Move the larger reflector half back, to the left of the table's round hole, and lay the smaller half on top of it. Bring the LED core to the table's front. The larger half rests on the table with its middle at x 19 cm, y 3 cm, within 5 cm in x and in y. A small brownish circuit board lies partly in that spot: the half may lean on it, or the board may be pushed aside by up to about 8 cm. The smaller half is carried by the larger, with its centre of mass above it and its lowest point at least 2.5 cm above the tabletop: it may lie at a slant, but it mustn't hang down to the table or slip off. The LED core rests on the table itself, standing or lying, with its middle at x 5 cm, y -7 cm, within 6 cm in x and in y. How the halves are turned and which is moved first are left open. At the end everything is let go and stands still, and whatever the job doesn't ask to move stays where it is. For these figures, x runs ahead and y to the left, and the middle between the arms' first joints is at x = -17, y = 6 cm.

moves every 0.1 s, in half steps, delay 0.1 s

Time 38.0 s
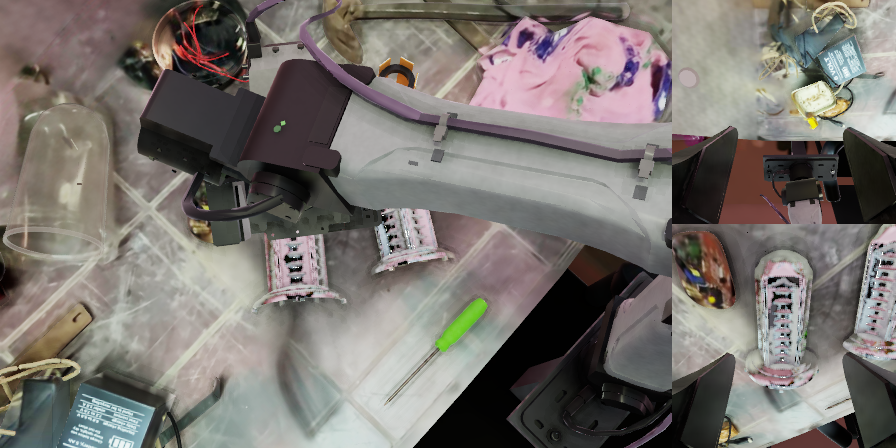C575 R490664297494595531599502515087 L431611224466587535571499570087

R503526503504504493500
R506520503506504494500
R506514503506504494500
R509510503504504493500
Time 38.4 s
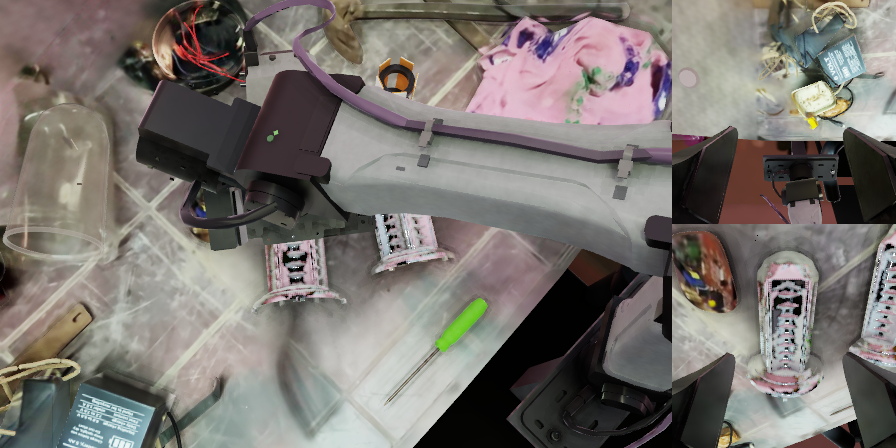C575 R489667296494595531599502515087 L431611224466587535571499570087

R509506506504504493500
R509506506504504493500
R509506506504504493500
R509506506504504493500
R509506506506504494500
R509506506506504494500
R510504504506504494500
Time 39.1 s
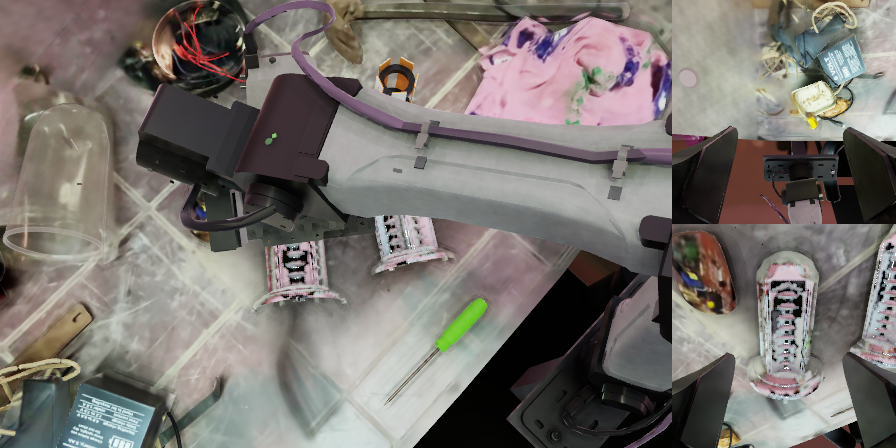C575 R489668297494595531599501514087 L431611224466587535571499570087

R509504503504502493500
R509504503503502494500
R509504503503502494500
R506502503504502496500
R506502503504502496500
R509502503503502494500
R509502503503502494500
R509502503503502494500
R506502503504502496500
R506502503504502496500
R506502503
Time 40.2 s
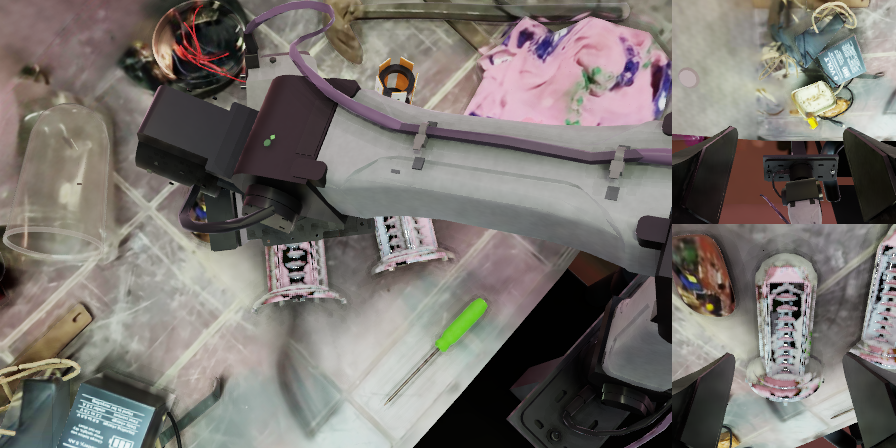C575 R489668297495595532599501514087 L431611224466587535571499570087

R506502503
R504502501
R504502501
R504502501
R504502501
R504502501
R504502501
R504500501
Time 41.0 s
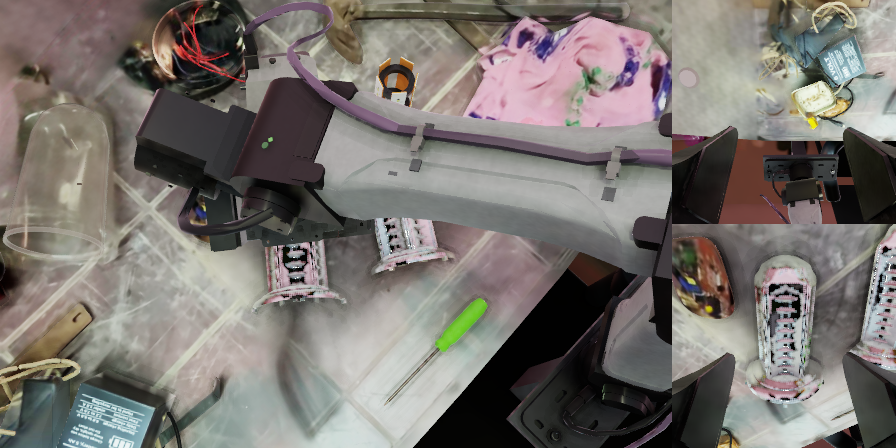C575 R489668297495594533599500514087 L431611224466587535571499570087

R504500501
hold
hold
hold
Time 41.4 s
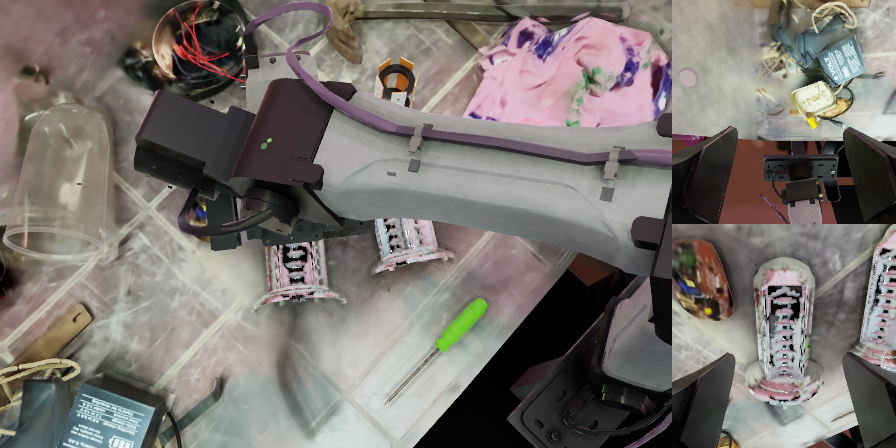C575 R490668297496594534599500513087 L431611224466587535571499570087

R500528494499504499500
R497558492499510499500
R496556493499510499500
R493560496499506501500
R487554502502504507500
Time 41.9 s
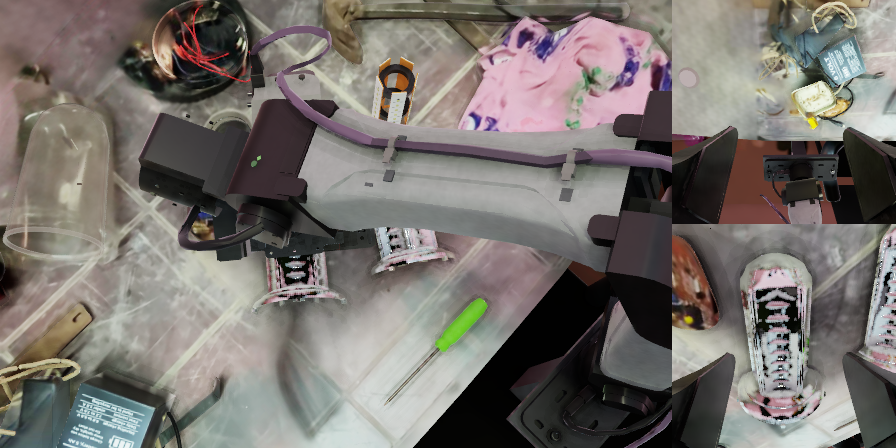C575 R491675296501595532599496510087 L431611224466587535571499570087

R489550503502502507500
R489546503503500506500
R486532503503500506500
R487524504502500507500
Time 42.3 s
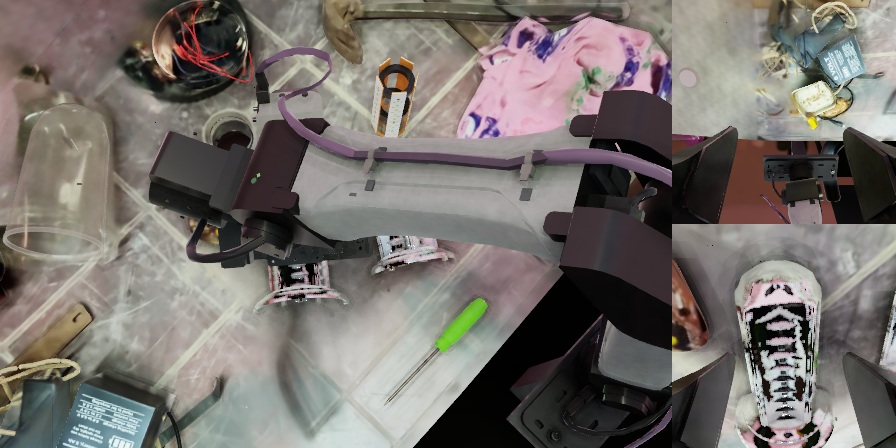C575 R491683296500595533600497509087 L431611224466587535571499570087

R489514503502500507460
R493510502501500504460
R497506500500500503460
R499506501500500503460
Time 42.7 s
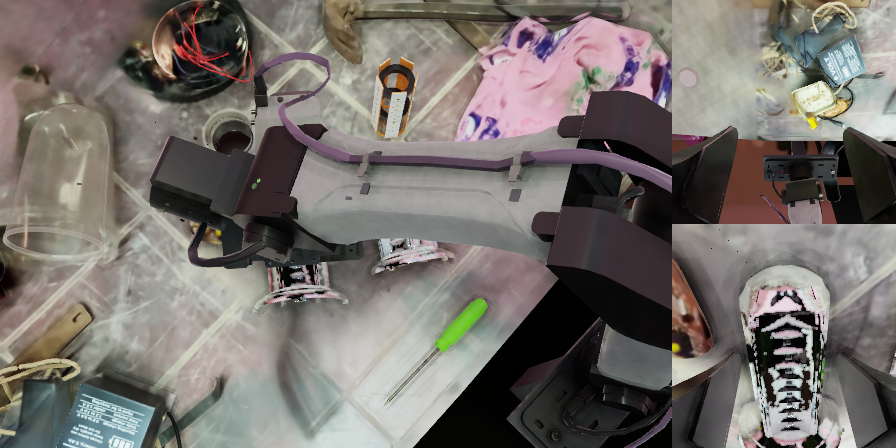C575 R490684296499594533600498509077 L431611224466587535571499570087

R500506500500500500460
R493464496
R486422492500498500490
R479420488500482503490
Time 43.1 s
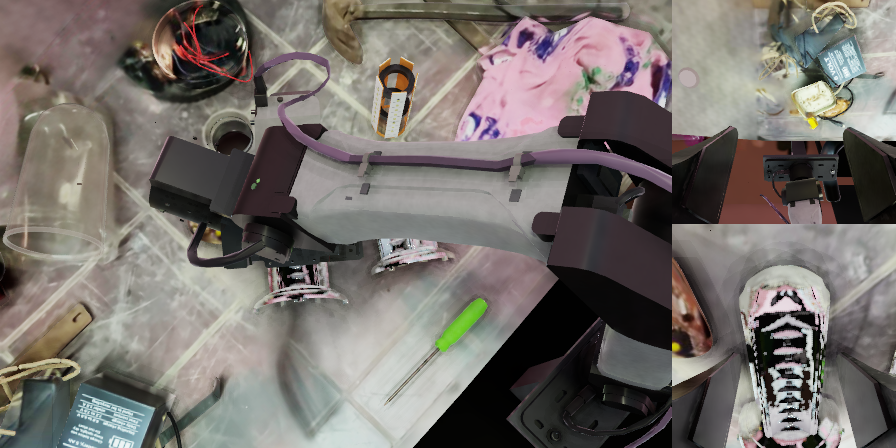C575 R489683296499594533600498509077 L431611224466587535571499570087

R483436486500466503490
R498462484500452497490
R494464483499444499490
R486462480497440503490
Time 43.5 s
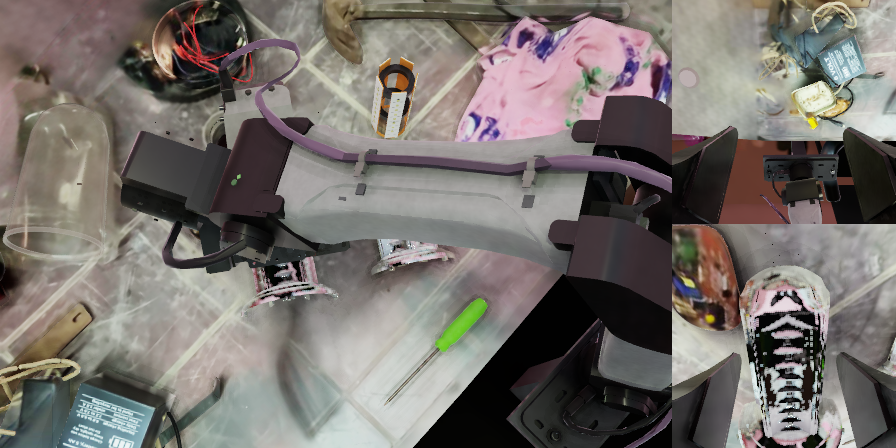C575 R486678295496594534598497522077 L431611224466587535571499570087

R474462478496436507490
R464464474496434510490
R459466474496434513490
R453466474495434514490
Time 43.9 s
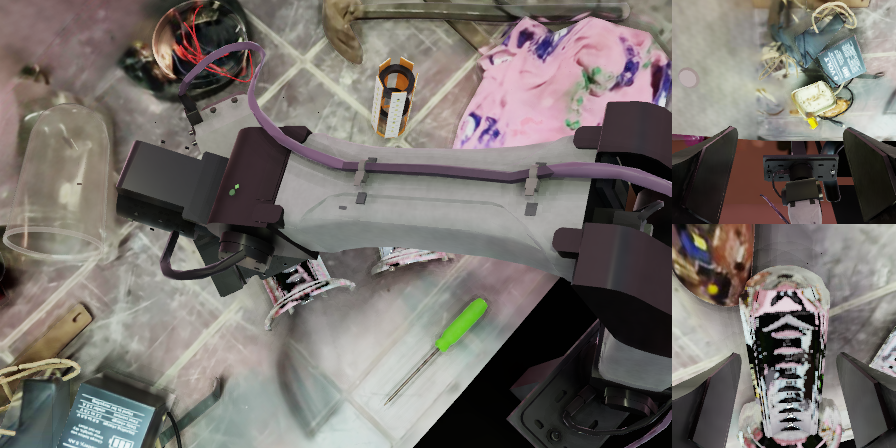C575 R486677293492595531588492547077 L431611224466587535571499570087

R450466474493434516490
R449466475493434516490
R444466474495434517490
R442466474495434517490
